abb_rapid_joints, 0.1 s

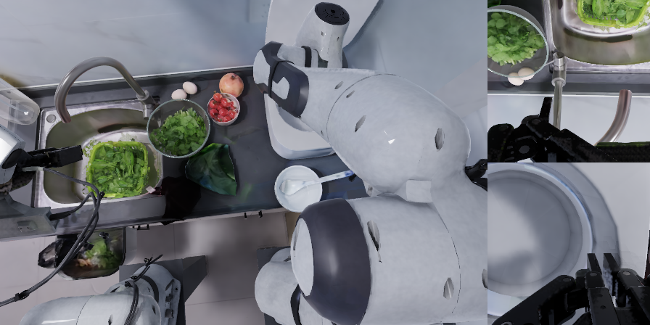R joints -19 5 13 -132 9 134 -14, 512 -248 161, -3 14 -99, 0 99 14, 11. L joints -2 -64 13 -161 9 125 0, 343 276 386, 45 -2 -89, -1 100 -3, 88. Camera 150 -88 913, 24 -3 -97, -11 -99 0
T_ROB_R: MoveAbsJ [-19.4,5.3,13.4,-131.6,8.7,134.4,-14.1], vmax, fine, tool0;
T_ROB_R: g_MoveTo 10.7;
T_ROB_L: MoveAbsJ [-2.4,-63.8,13.0,-161.4,8.7,124.9,0.0], vmax, fine, tool0;
T_ROB_L: g_MoveTo 87.8;

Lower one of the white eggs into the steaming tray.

T_ROB_R: MoveAbsJ [-19.6,5.5,13.3,-131.6,8.4,134.7,-14.2], vmax, fine, tool0;
